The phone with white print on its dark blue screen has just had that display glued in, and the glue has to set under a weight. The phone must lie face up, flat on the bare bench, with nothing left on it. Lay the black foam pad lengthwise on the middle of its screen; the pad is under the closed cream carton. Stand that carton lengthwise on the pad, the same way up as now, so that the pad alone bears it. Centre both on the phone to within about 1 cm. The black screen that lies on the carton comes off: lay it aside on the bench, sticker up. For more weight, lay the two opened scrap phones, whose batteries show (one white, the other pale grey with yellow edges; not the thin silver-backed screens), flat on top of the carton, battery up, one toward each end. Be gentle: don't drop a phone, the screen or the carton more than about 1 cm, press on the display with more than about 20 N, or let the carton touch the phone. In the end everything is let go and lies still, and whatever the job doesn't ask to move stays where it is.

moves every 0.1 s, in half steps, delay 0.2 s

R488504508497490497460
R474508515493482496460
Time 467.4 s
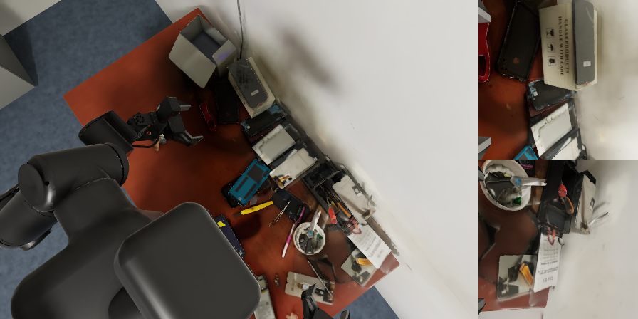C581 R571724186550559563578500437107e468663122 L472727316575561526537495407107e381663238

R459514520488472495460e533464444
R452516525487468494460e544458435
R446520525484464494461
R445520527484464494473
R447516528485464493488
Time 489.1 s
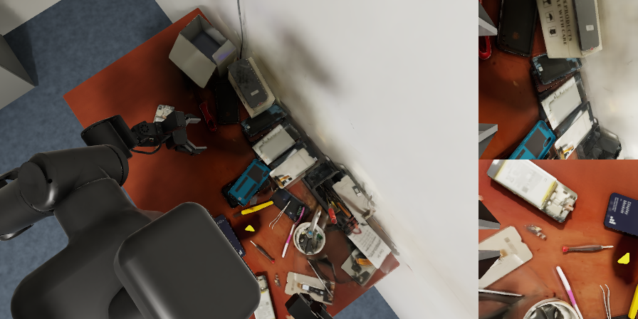C581 R548731178480596520570500571023e519641100 L475730305577563515521498402090e375658245

L511516441500524506500e484486537
L513514440502524504500e487490539
L514516432503528505500
L513516440500524506500
L514514441500524506500
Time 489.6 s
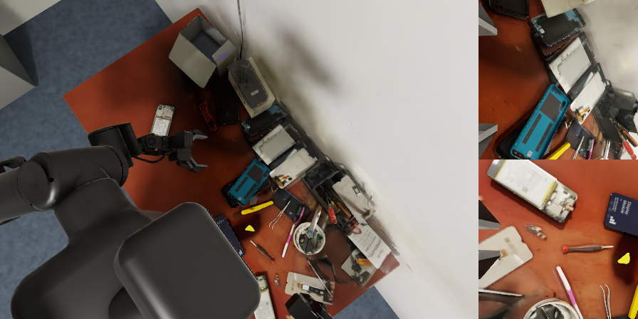C581 R548731178480596520570500571023e519641100 L478734290575567501500501400090e371655252

L517514435503528505500
L516512442502524504500
L514512441502524504500
L516514432503528505500
L516512442502524504500
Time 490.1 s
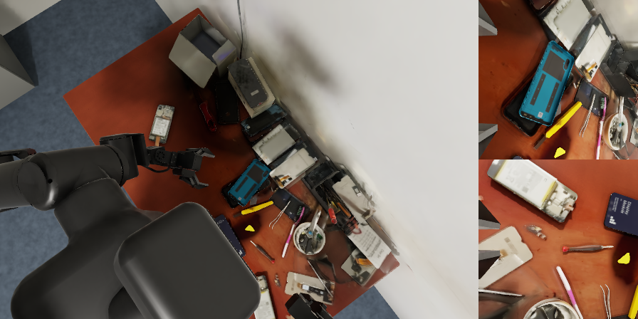C581 R548731178480596520570500571023e519641100 L481738275570571487478503402090e372656259

L517512443502522504500
L517516435503526505500
L517510441502524504500
L517510443502524504500
L517514435503528505500
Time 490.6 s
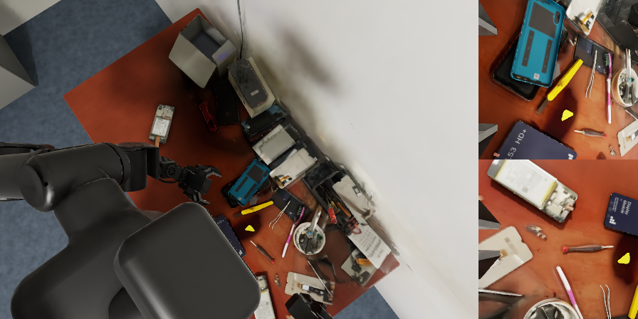C581 R548731178480596520570500571023e519641100 L484742260561575474458503409090e375660265

L514512444503524503500
L516514445503524503500
L515518437503526505500
L517512443502522504500
L517512443502522504500
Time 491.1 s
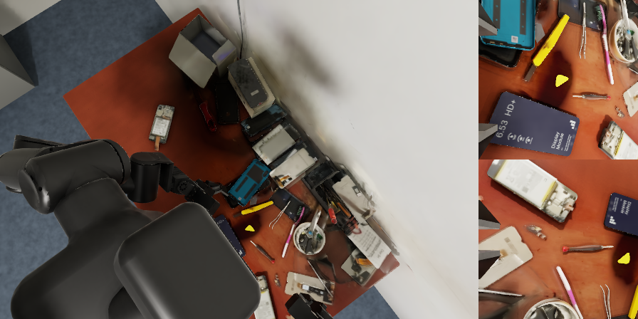C581 R548731178480596520570500571023e519641100 L486746246551578464439504421090e381667269

L517516438503526505500
L517512443502524504500
L518510452502520501500
L514510459502516501500
L512508462500514503500
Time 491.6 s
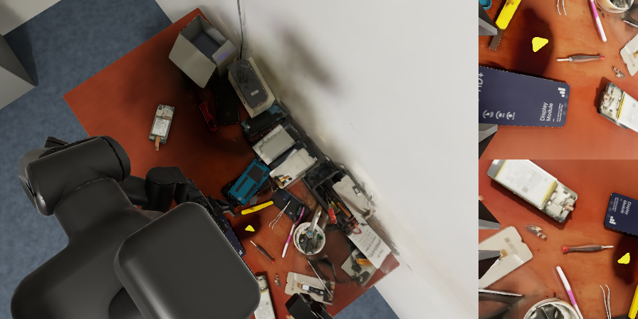C581 R548731178480596520570500571023e519641100 L489750231539581456424502435090e390674270

L509506471502512504500
L510506477502510501500
L506502487
L504504490502504501500
L502504489502506501500
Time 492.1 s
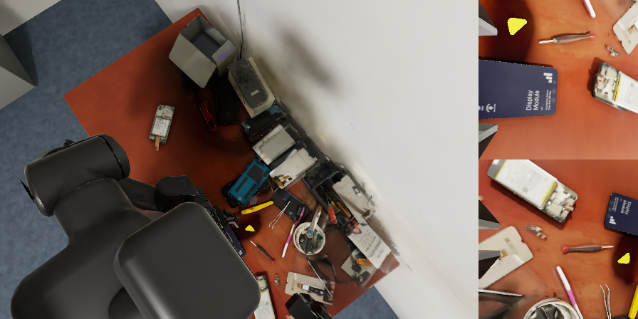C581 R548731178480596520570500571023e519641100 L491752224533582453417501444090e396679269

L505502485500506500500
L505502488500506500500
L503502487
L502504489502504501500
L502504489
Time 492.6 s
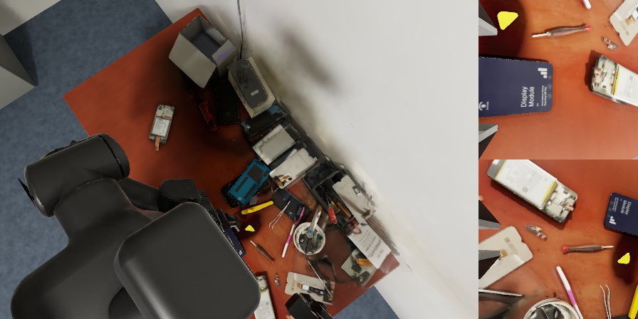C581 R548731178480596520570500571023e519641100 L492752221530583452415500447090e398680269

L502502494
hold
hold
hold
L498516493
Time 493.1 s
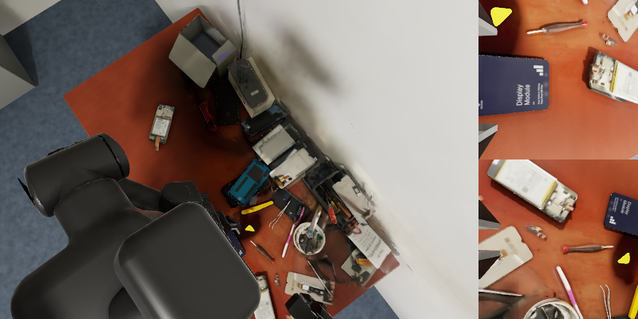C581 R548731178480596520570500571023e519641100 L492753220529583452414500448090e399681268

L497530485
L497532482
L500528484
L502516491
L503508497
L501502498498502499472
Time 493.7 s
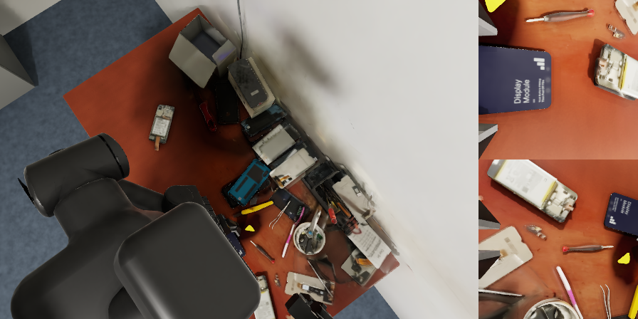C581 R548731178480596520570500571023e519641100 L492759217529583453414500448090e400682266

L501500498500502500472
L502500501500500500479
L499500502500500500489
L500500500500500500489
L500500500500500500489
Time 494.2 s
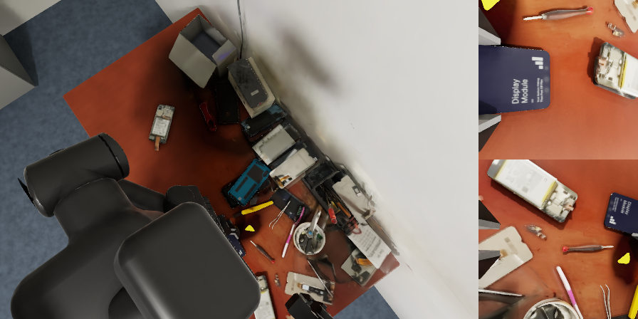C581 R548731178480596520570500571023e519641100 L492759216528583452414500449074e401682266

L502490507
L502482513
L506472518
L504468520
L502478513
L502492504
hold
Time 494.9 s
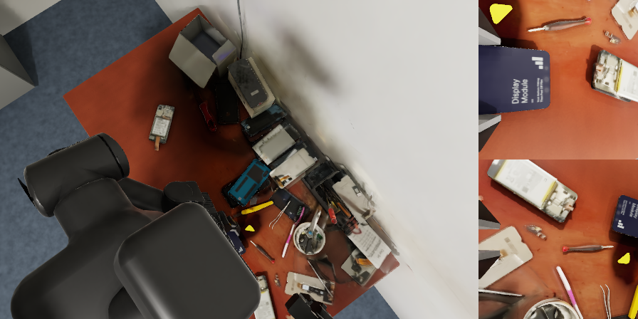C581 R548731178480596520570500571023e519641100 L493755220528583452414500449074e400681268

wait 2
L491492513500510500490
L484488528500520500490
L478482547501528498490
L474480557501534498490
L471478564501538498490
